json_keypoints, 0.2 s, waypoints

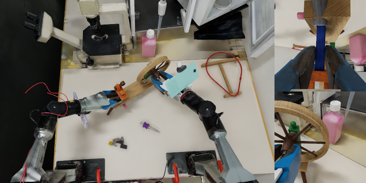R 385 -129 192, 77 48 -43, 52 -85 -2, 23. L 310 52 157, 31 -71 -64, 90 43 -5, 16. Camera 46 -24 984, 32 -1 -95, -7 -100 -1
{"right": {"points": [292.9, -186.5, 242.8, 373.9, -110.9, 192.1, 396.2, -147.2, 191.4]}, "left": {"points": [273.3, 136.7, 233.9, 326.1, 59.5, 156.7, 294.0, 44.1, 158.3]}}

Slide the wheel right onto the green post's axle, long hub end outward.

{"right": {"points": [293.7, -185.9, 243.6, 380.7, -120.0, 192.9, 391.2, -137.0, 192.7]}, "left": {"points": [273.3, 136.6, 233.9, 319.1, 56.0, 157.0, 301.1, 47.4, 158.0]}}
